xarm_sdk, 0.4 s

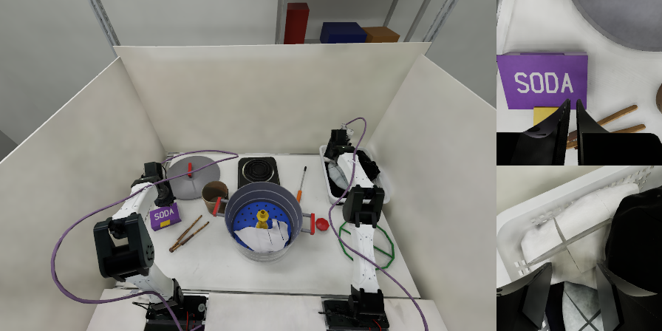R 657 -377 110, 70 -39 -60, -48 -88 2, 49. L 367 415 105, 41 19 -89, 42 -91 0, 5. Camera -75 35 873, 65 4 -76, 3 -100 -2
right.set_servo_cartesian([657.2, -376.8, 109.5, 178.0, -52.9, -26.9])
right.set_gripper_position(482)
left.set_servo_cartesian([367.2, 414.9, 105.3, 179.9, -27.1, 24.9])
left.set_gripper_position(54)

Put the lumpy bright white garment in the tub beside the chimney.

right.set_servo_cartesian([657.3, -369.1, 86.2, 178.9, -51.0, -27.7])
right.set_gripper_position(481)
left.set_servo_cartesian([367.3, 415.0, 105.3, 179.9, -27.1, 25.0])
left.set_gripper_position(53)
